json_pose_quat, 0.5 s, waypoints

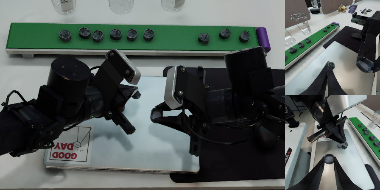R 288 -75 126, 13 83 -53, 99 -17 -2, 27. L 351 -22 105, 51 -71 -48, -81 -59 1, 1. Camera -2 -4 724, 48 -5 -87, -2 -100 5
{"right": {"position": [0.288, -0.075, 0.126], "rotation": [0.318, -0.673, -0.560, -0.364], "gripper": 0.027}, "left": {"position": [0.351, -0.022, 0.105], "rotation": [0.235, 0.768, -0.388, 0.452], "gripper": 0.001}}

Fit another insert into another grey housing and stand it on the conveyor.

{"right": {"position": [0.306, 0.007, 0.115], "rotation": [0.339, -0.620, -0.619, -0.342], "gripper": 0.000}, "left": {"position": [0.309, 0.050, 0.142], "rotation": [0.353, 0.614, -0.608, 0.359], "gripper": 0.000}}
